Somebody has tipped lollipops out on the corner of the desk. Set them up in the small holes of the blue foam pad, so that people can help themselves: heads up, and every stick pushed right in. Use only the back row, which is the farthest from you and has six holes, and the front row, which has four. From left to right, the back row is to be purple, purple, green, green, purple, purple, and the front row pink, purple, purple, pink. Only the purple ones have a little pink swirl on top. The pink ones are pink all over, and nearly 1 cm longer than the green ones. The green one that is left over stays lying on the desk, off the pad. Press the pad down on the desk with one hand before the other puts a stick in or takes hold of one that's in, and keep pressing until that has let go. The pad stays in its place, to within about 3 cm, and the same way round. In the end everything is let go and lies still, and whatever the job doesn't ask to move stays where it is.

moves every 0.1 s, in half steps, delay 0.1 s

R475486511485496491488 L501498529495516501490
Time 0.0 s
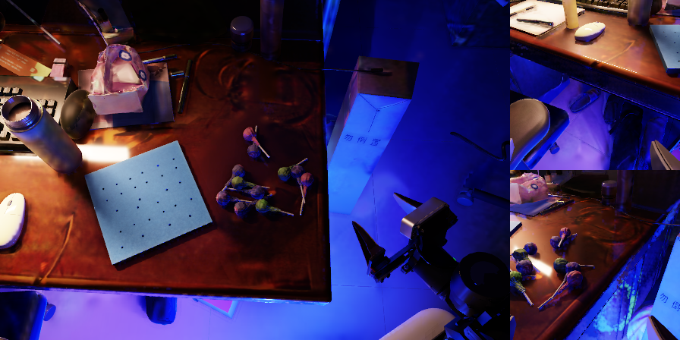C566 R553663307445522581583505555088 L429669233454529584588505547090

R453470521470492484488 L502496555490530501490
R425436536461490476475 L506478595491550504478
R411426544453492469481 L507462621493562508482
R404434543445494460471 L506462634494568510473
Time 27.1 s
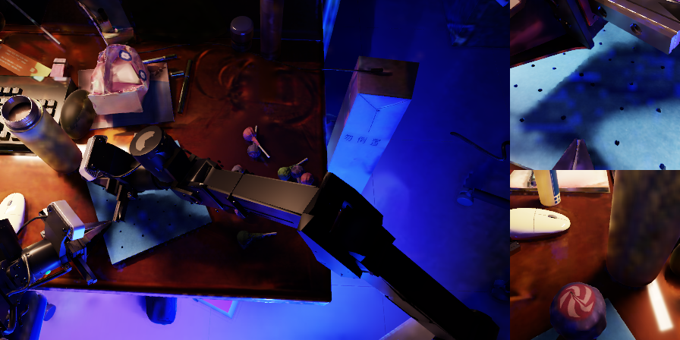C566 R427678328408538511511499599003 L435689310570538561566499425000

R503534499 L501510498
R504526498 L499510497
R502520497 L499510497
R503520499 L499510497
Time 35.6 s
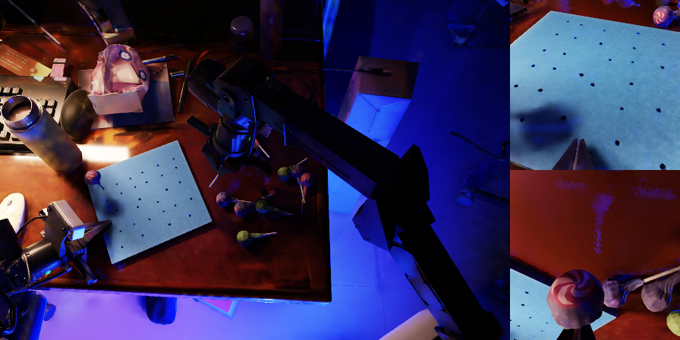C566 R486676330474596486585516450002 L435689310570538561566499425000

R438464502548416540498 L500510496
R435466503554416542498 L500510496
R434466505557416541498 L500510496
R430470504561420541498 L500510496
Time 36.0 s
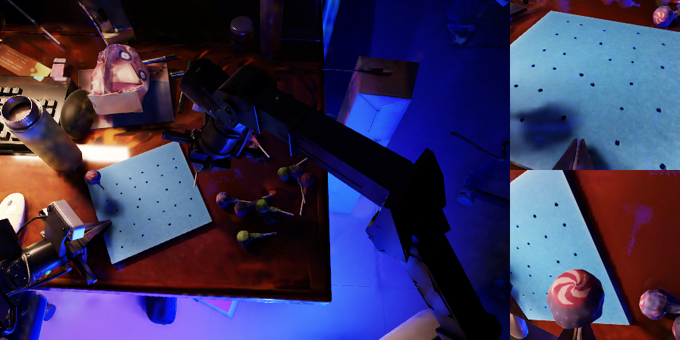C566 R476671330456590494590544504002 L435689310570538561566499425000

R429474506563422542498 L500510496
R424478503568426543498 L500510496
R421482504571428545498 L500510496
R416488503574434547498 L502510497
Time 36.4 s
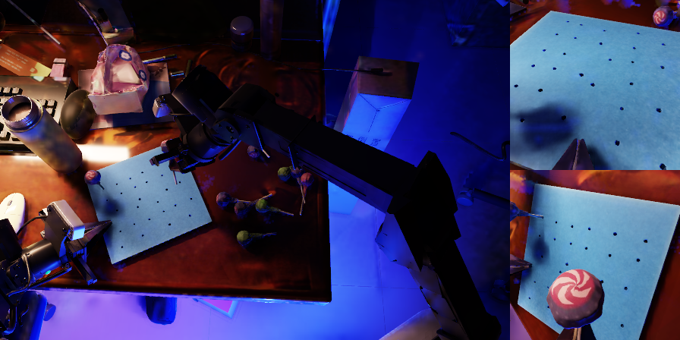C566 R464669330438578499563551559002 L435689310570538561566499425000

R414490504578436549498 L500510496
R409496504582442549498 L499510497
R406504502584444550498 L499510497
R409526499565460539498 L500510496
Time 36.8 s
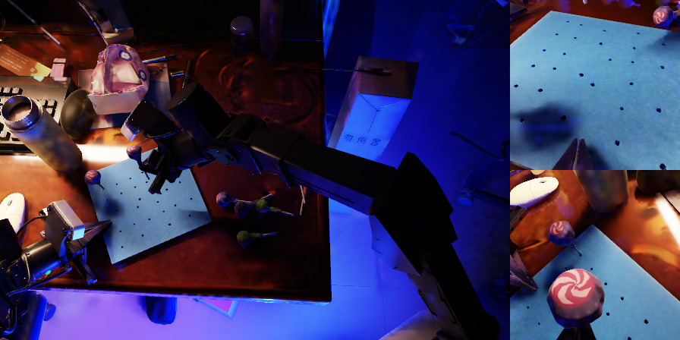C566 R450669330418557503521526594002 L435689310570538561566499425000

R413534501548472529498 L500510496
R429528502526486518498 L500510496
R445522502513494510498 L500510496
R468506502505498508498 L500510496
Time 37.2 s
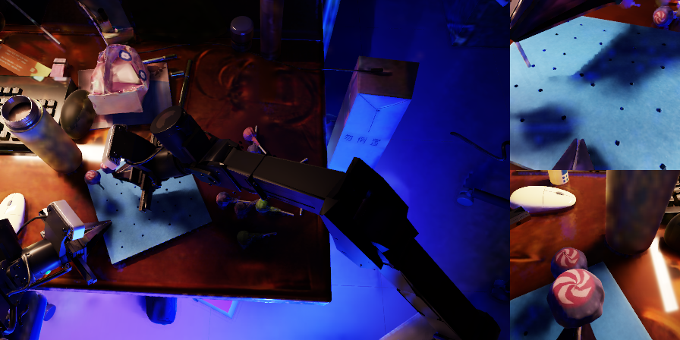C566 R437677330411545502503503600002 L435689310570538561566499425000

R484500504504500505498 L500510496
R491494504 L500510496
R492494505 L500510496
R493496503 L500510496
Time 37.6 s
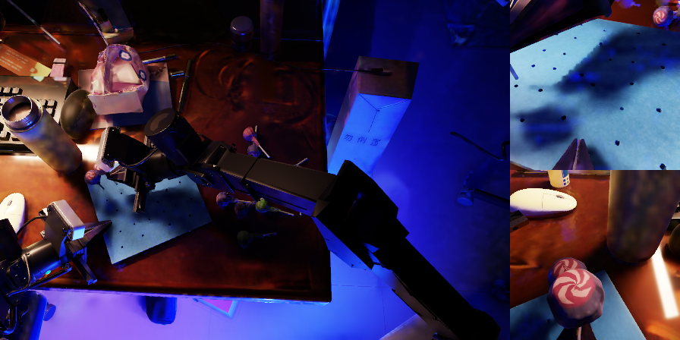C566 R435678330410545501503502600002 L435689310570538561566499425000

R493496503 L500510496
R495498501 L500510496
R497500501 L502510497
L500510496
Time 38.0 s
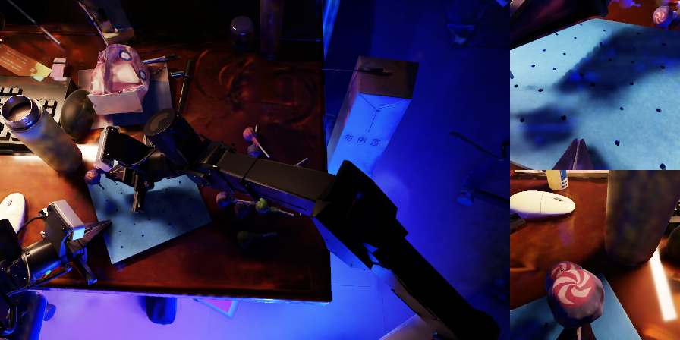C566 R434678330410543502503501600002 L435689310570538561566499425000

L499510497
L500510496
L500510496
R502508501 L500512496
R504514500500502500498 L500510496
R504518500 L500510496
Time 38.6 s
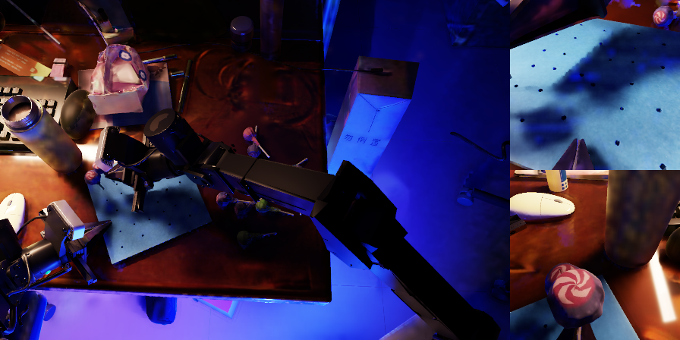C566 R434678330410543502503501600003 L435689310570538561566499425000

R504520500 L500510496
R502516501 L500510496
R502518501 L500510496
R502520501 L500510496
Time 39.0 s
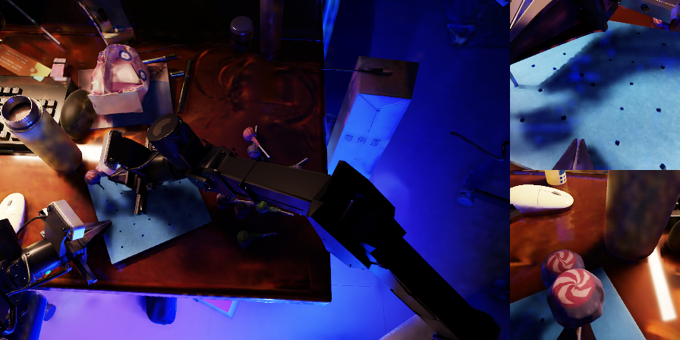C566 R434681330410543503503500600003 L435689310570538561566499425000

R502520501 L500510496
R503514499 L500510496
R503508499 L500510496
R503506502 L500510496
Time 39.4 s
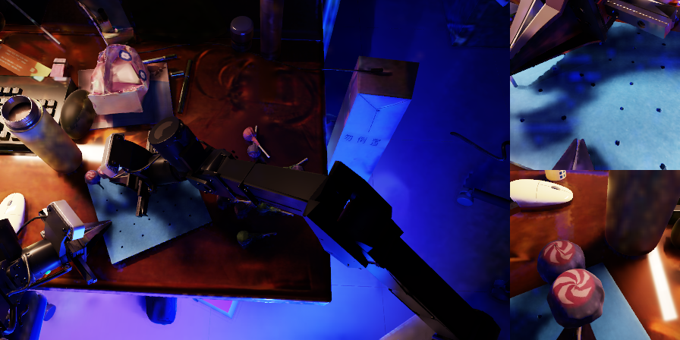C566 R434683330409542503503500600003 L435689310570538561566499425000

R503506502 L502510497
R504506500 L502510497
R503506499 L500510496
R503506499 L500510496
R503506499 L500510496
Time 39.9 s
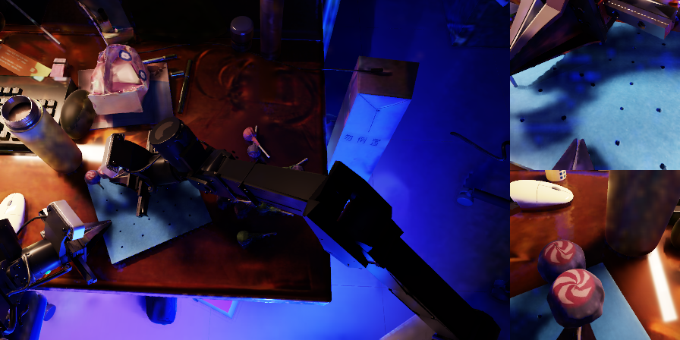C566 R434683330409542503503500600003 L435689310570538561566499425000

R503506499 L500510496
R503504499 L499510497
R503504499 L500510496
R501504498 L500510496
R503506499 L500510496
R503504499 L500510496
R501504498 L500510496
R501504498 L500510496
R501504498 L500510496
R503504499 L500510496
R503504499 L500510496
R501504498 L500510496
L500510496
L502510497
L502510497
L500510496
L500510496
R502502501498502499514 L500510496
R500504500498500499513 L500510496
R500500500500500500509 L500510496
R490474505505498510500 L500510496
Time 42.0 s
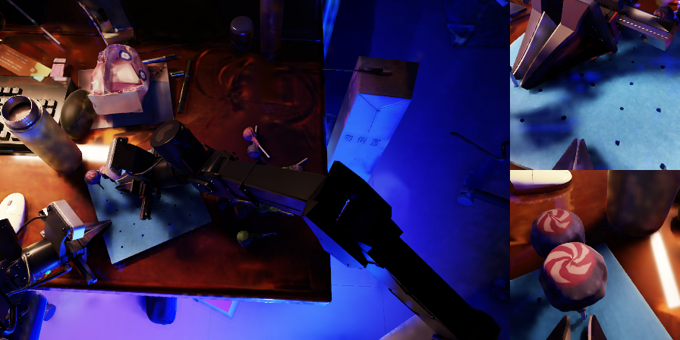C566 R436687330412547502505504600014 L435689310570538561566499425000

R487470506507498511500 L500510496
R491474504505498508500 L500510496
R516474500503500507500 L500510496
R539474498 L500510496
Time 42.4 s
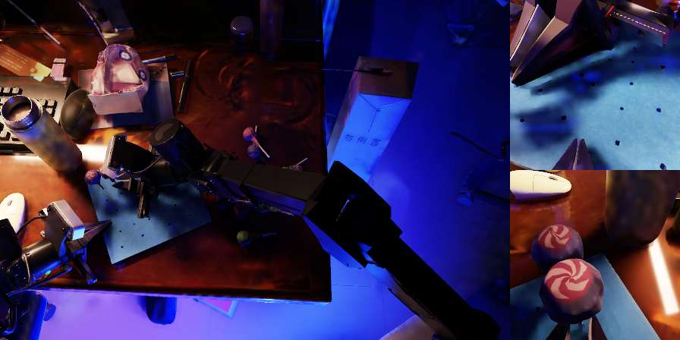C566 R435685330410544503504502600014 L435689310570538561566499425000

R564462499501502494500 L500510496
R577454500499506486500 L500510496
R598454491494514459500 L500510496
R614460485490522438500 L502510497
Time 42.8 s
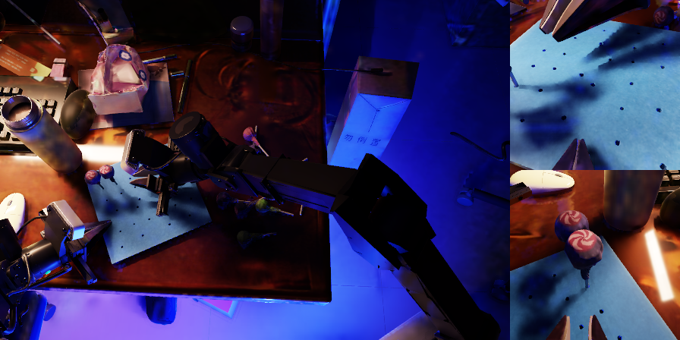C566 R447678329413550505507503600014 L435689310570538561566499425000

R630470478488522423500 L502510497
R638478473487520417500 L500510496
R647494472486516415500 L500510496
R654502469484514414500 L500510496
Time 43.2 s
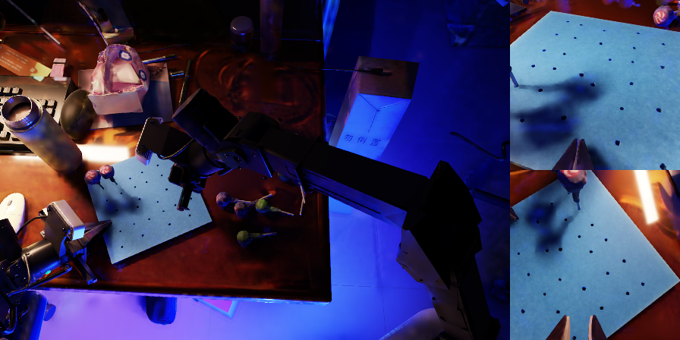C566 R468669327443581510521503598014 L435689310570538561566499425000

R654516469483510415500 L500510496
R654528469482506417500 L500510496
R651542469480502420500 L500510496
R647540472480500425500 L500510496
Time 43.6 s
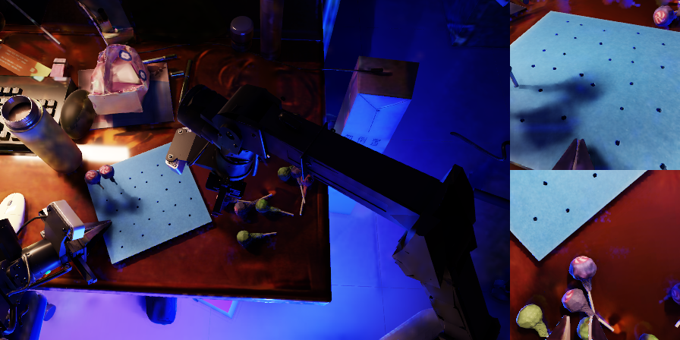C566 R493670321487599504527500596014 L435689310570538561566499425000

R618528478482498440500 L500510496
R593520481484498453500 L500510496
R555510486490498473500 L500510496
R528504491495498485500 L500510496
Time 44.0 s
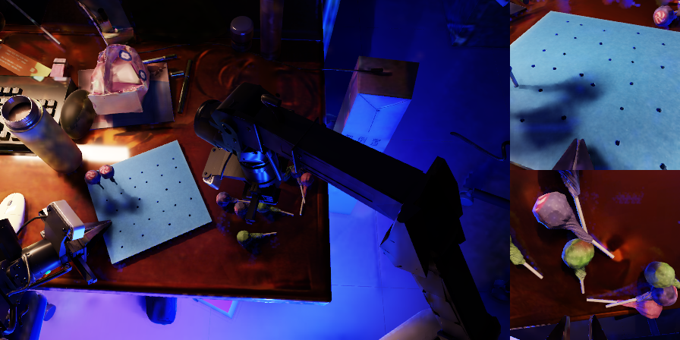C566 R510675319518598495528500596014 L435689310570538561566499425000

R515502495498498492500 L500510496
R514500497497498493500 L500510496
R514502497497498493500 L500510496
R512502496497498493500 L502510497
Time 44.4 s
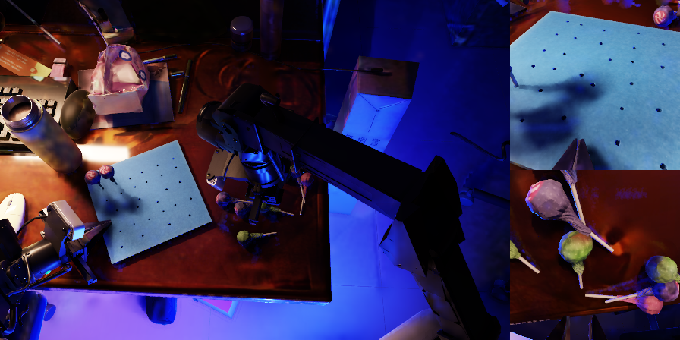C566 R512675318520598494527500596014 L435689310570538561566499425000

R509502496 L502510497
R507502497 L500510496
R504502498 L500510496
L500510496
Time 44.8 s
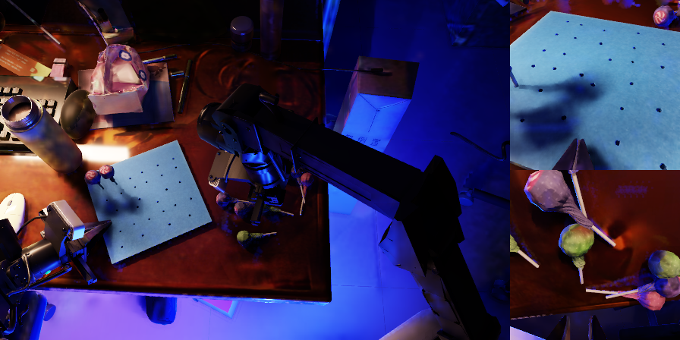C566 R513675318522597493527501596014 L435689310570538561566499425000

L500510496
L500510496
L500510496
R502516497 L500510496
R501534494499500502500 L500510496
R499550495498498503500 L500510496
R493554496499498506500 L500510496
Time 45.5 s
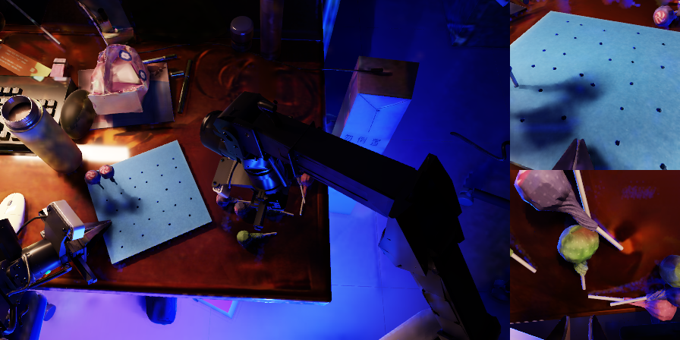C566 R514680317525597491527502596014 L435689310570538561566499425000

R491546499500500507500 L500510496
R492542502500500507500 L500510496
R492530502 L500510496
R493520500 L500510496
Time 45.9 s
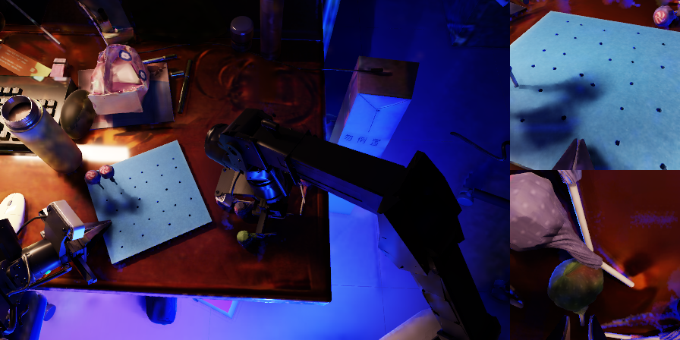C566 R514689316523597492526502597014 L435689310570538561566499425000

R493510500501500503486 L500510496
R495504501501502503486 L500510496
R496494500499502502495 L500510496
R496486500 L500510496
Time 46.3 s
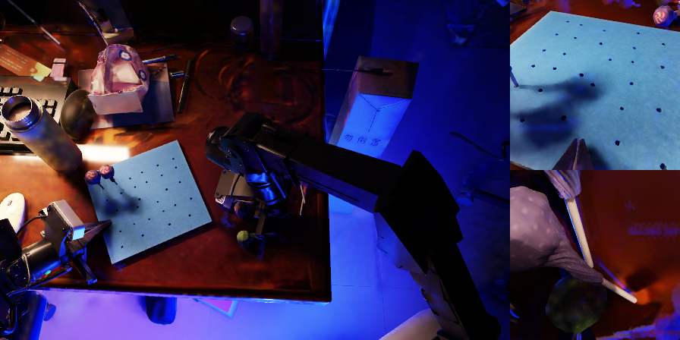C566 R514690316522597492525502597002 L435689310570538561566499425000

R496478500 L502510497
R497476498 L502510497
R494462499 L500510496
R491448499 L500510496
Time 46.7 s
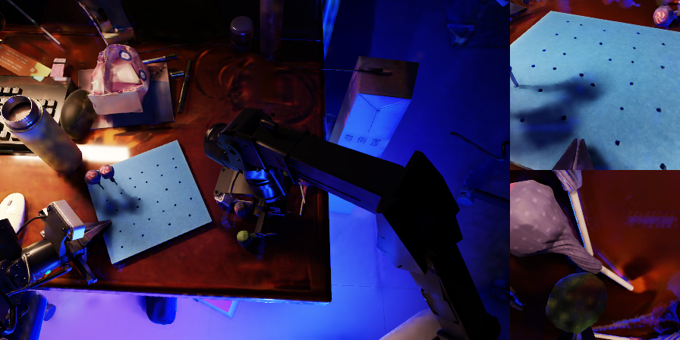C566 R514687316523597491525502597002 L435689310570538561566499425000

R490446501 L500510496
R494454499 L500510496
R497472498 L500510496
R498488496 L500510496
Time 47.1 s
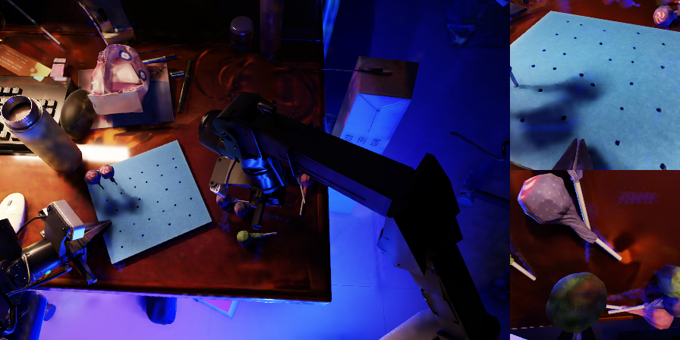C566 R513679317523597492525502597002 L435689310570538561566499425000

R498496496 L500510496
R497496498 L500510496
R497496498 L500510496
R498498499 L500510496
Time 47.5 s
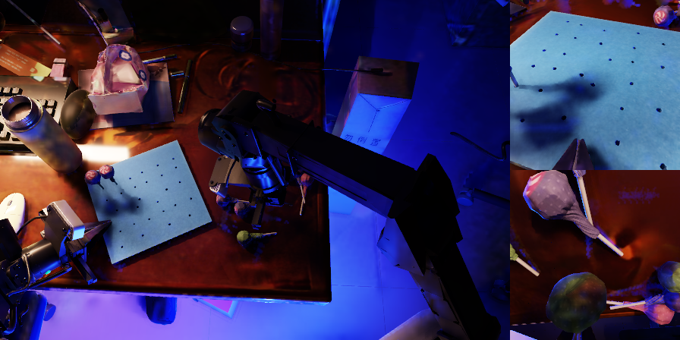C566 R513679317523597491526503597002 L435689310570538561566499425000

L500510496
L500510496
R475488506508500514498 L500510496
R453480512514502527498 L500510496
R419466519522504546498 L500510496
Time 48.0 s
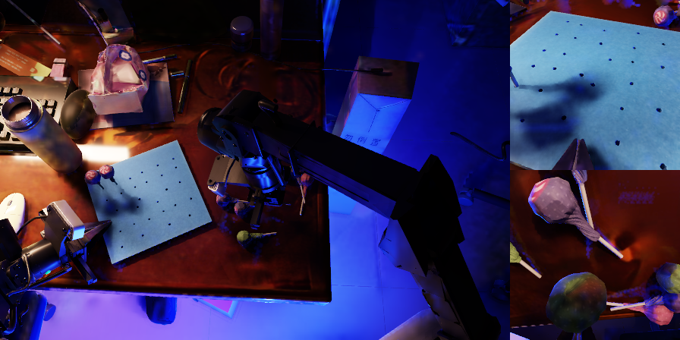C566 R511677317518598493526502597002 L435689310570538561566499425000

R398458525523506558498 L502510497
R379456530524506568498 L502510497
R373458533525506575498 L500510496
R365468535523502579498 L500510496
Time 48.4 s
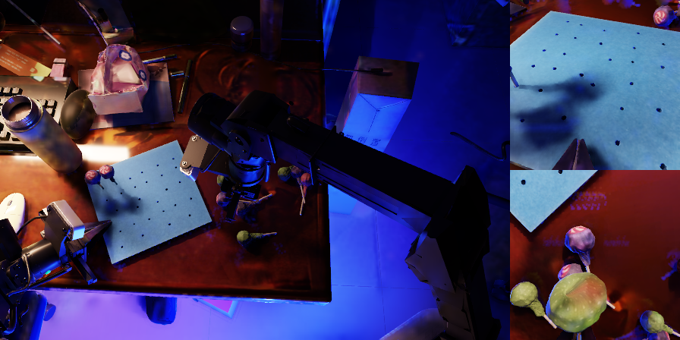C566 R494670321483598507529498596002 L435689310570538561566499425000

R359474537523498582498 L500510496
R356486537522494583498 L500510496
R356492537521490585498 L500510496
R358496538521486582498 L500510496
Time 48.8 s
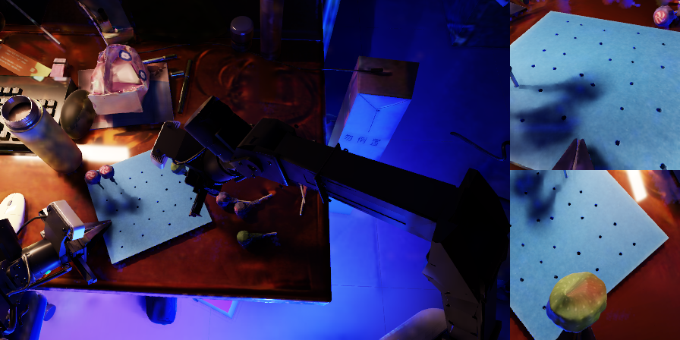C566 R471669326440578517529500596002 L435689310570538561566499425000

R362506536520484580498 L500510496
R383516528516488559498 L500510496
R403522521511492539498 L500510496
R428516515508496521498 L500510496
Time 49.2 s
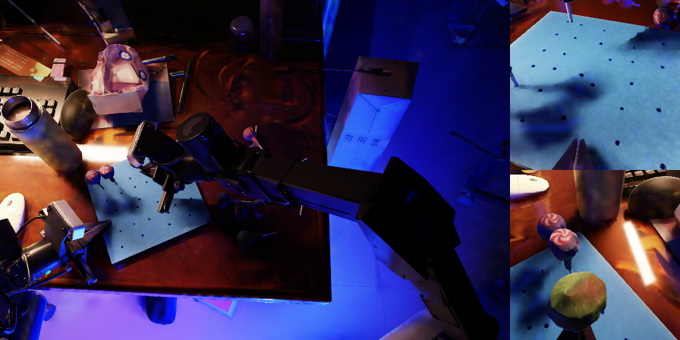C566 R449675331414548517521502598002 L435689310570538561566499425000

R446514512504500512498 L500510496
R471506510503500507498 L500510496
R486498508504502505498 L500510496
R495494509504502505498 L502510497
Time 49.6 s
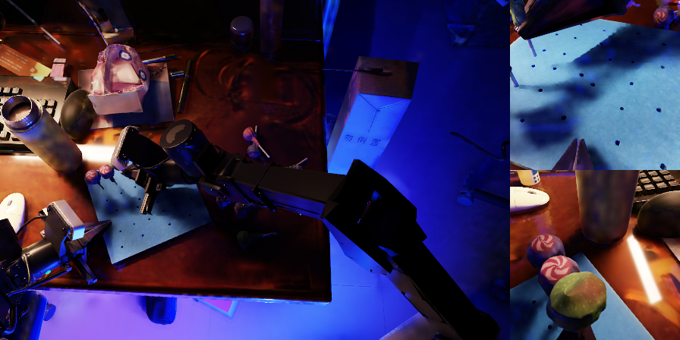C566 R441679332411543516519502598002 L435689310570538561566499425000

R495492509504502505498 L502510497
R495492509504502505498 L500510496
R496492507 L500510496
R499494506 L500510496
R498498503 L500510496
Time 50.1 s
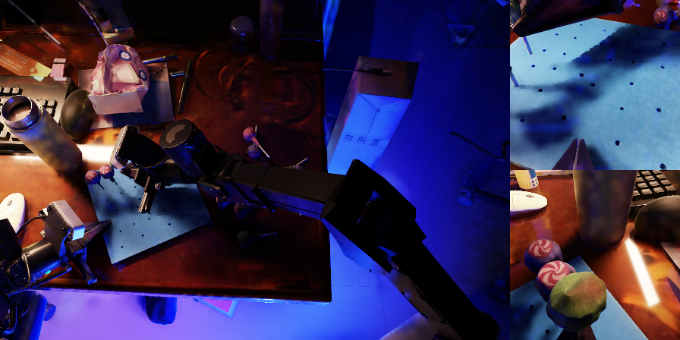C566 R440678333411542518520501598002 L435689310570538561566499425000

L500510496
L500510496
L500510496
L500510496
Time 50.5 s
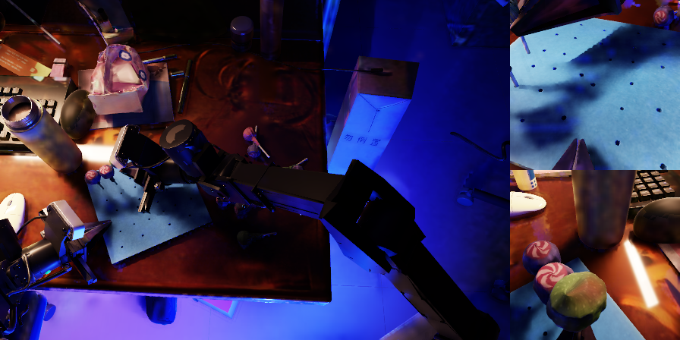C566 R440678333411541518520500598002 L435689310570538561566499425000

L500510496
R502506501 L500510496
R502512501 L500510496
R503518499 L500510496
R504524498 L500510496
R504522498 L500510496
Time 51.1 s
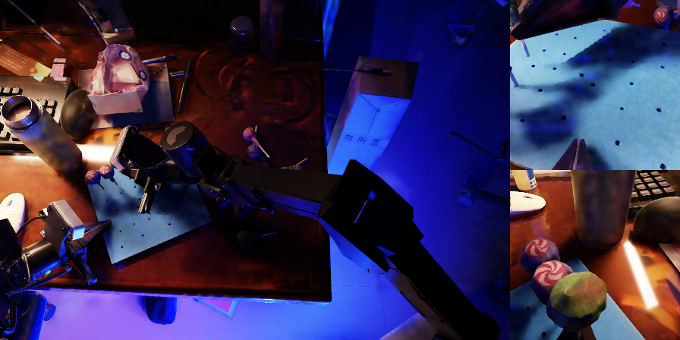C566 R440679333410541518520500598002 L435689310570538561566499425000

R503520499 L500510496
R503520499 L502510497
R503520499 L502510497
R501522498 L500510496
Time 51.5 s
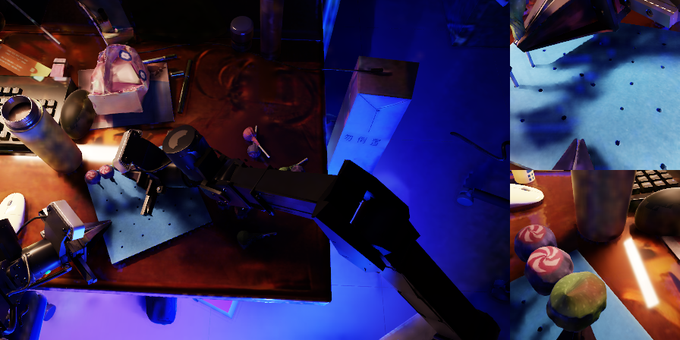C566 R440682333410541518520500598002 L435689310570538561566500425000

R502522497 L500510496
R504518498 L500510496
R504516498 L500510496
R504516498 L500510496
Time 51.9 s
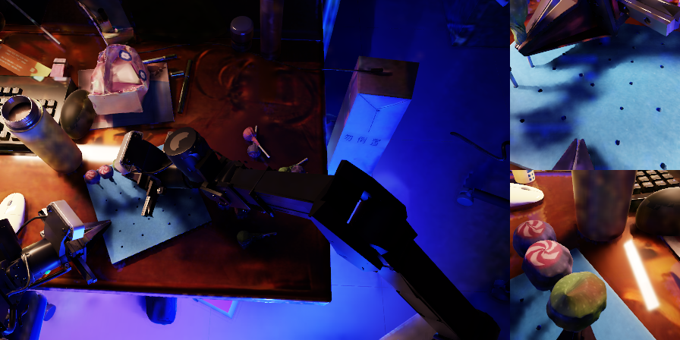C566 R440683333410539518520500598002 L435689310569538561566500425000

R505518496 L500510496
R505518496 L500510496
R505516496 L500510496
R504516498 L500510496
R504516498 L500510496
R504508498 L500510496
